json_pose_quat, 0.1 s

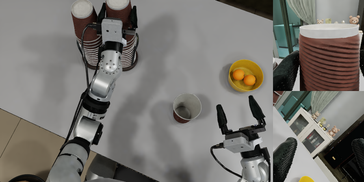R 352 -166 279, 77 61 20, 34 -65 68, 74. L 484 208 311, 95 27 17, 27 -96 -1, 71. Camera 67 -16 961, 31 13 -94, 38 -92 0
{"right": {"position": [0.352, -0.166, 0.279], "rotation": [0.037, 0.476, 0.418, 0.773], "gripper": 0.074}, "left": {"position": [0.484, 0.208, 0.311], "rotation": [0.108, -0.639, -0.084, -0.757], "gripper": 0.071}}

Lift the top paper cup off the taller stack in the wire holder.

{"right": {"position": [0.352, -0.166, 0.280]}, "left": {"position": [0.482, 0.208, 0.371], "rotation": [0.104, -0.643, -0.088, -0.754], "gripper": 0.068}}
